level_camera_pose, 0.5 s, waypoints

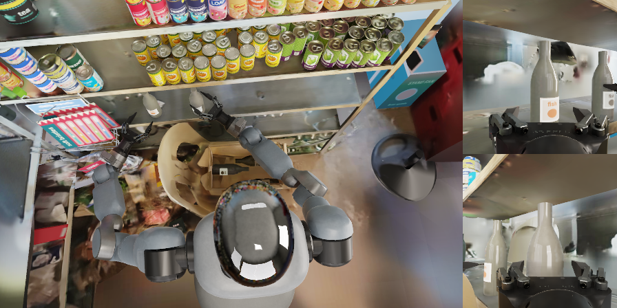R -171 1157 634, -81 -18 56, 57 0 82, 75. L -402 1185 560, 50 -7 87, 87 0 -50, 86. Camera 951, -2 95 31, 100 2 0
R457789408419482556557500582075 L399796390550493587587500450086

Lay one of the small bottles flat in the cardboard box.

R457789408419483556557500582016 L399796390550493587587500450087
